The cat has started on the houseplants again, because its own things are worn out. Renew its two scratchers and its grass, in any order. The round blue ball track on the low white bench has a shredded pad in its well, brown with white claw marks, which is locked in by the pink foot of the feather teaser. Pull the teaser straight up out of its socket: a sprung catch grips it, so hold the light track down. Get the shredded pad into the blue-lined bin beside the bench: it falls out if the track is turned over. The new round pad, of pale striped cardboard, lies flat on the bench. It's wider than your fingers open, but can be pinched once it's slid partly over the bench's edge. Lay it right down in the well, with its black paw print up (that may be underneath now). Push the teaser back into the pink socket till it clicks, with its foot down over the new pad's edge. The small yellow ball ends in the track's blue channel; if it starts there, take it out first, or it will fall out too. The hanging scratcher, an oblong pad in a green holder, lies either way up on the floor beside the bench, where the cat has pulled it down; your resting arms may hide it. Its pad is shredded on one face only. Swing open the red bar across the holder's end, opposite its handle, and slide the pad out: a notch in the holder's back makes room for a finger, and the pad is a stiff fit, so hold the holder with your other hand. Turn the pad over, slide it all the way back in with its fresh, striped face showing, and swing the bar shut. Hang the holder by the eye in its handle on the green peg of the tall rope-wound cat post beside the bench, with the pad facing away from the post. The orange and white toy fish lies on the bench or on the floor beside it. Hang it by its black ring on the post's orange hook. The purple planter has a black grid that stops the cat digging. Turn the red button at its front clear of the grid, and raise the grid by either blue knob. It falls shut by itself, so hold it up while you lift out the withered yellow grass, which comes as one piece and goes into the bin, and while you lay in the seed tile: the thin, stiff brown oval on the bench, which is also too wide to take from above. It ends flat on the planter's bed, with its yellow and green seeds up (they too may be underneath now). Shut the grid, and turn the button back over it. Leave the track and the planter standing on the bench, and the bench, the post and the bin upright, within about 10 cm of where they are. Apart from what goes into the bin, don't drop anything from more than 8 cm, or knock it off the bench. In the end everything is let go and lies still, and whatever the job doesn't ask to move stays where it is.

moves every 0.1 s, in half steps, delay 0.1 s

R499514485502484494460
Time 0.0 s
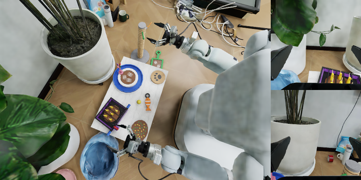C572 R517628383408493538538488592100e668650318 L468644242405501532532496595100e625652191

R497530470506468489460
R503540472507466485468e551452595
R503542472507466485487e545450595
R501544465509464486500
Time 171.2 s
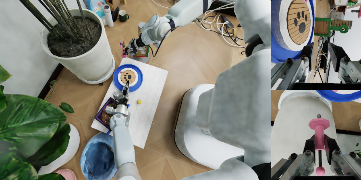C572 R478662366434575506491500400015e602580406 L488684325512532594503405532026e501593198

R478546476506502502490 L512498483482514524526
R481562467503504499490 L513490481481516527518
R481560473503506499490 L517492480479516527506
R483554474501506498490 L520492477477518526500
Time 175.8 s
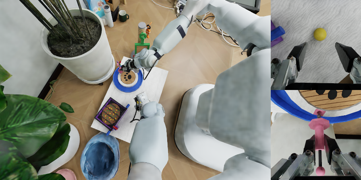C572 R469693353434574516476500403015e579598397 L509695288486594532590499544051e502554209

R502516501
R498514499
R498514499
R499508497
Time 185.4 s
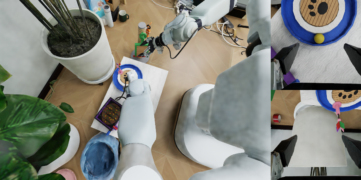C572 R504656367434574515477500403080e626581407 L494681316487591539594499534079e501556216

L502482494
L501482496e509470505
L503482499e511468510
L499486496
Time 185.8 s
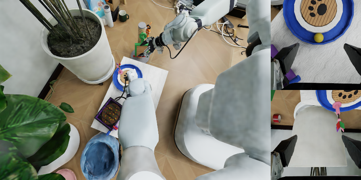C572 R504656367434574515477500403080e626581407 L495678315487591539594499534079e502551216

L502486494
L501490496
L501496498
Le504488508
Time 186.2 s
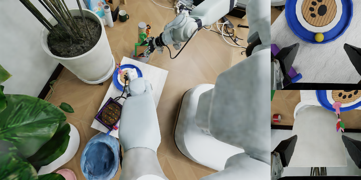C572 R504656367434574515477500403080e626581407 L495676314487591539594499534079e503549216

Le504488508
hold
hold
hold
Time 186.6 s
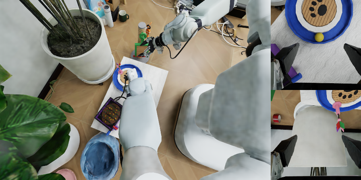C572 R504656367434574515477500403080e626581407 L495675314487591539594499534079e504547217

hold
hold
hold
hold
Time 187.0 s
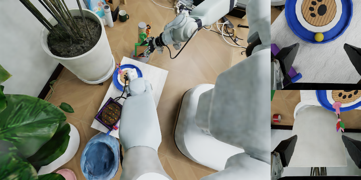C572 R504656367434574515477500403080e626581407 L495675314487591539594499534079e504547217

hold
hold
hold
hold
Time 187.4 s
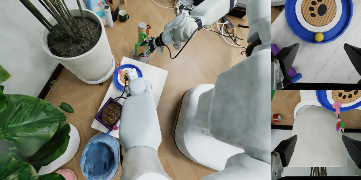C572 R504656367434574515477500403080e626581407 L495675314487591539594499534079e504547217

hold
hold
hold
hold
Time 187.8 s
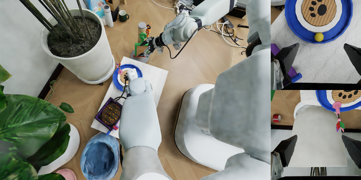C572 R504656367434574515477500403080e626581407 L495675314487591539594499534079e504547217

done
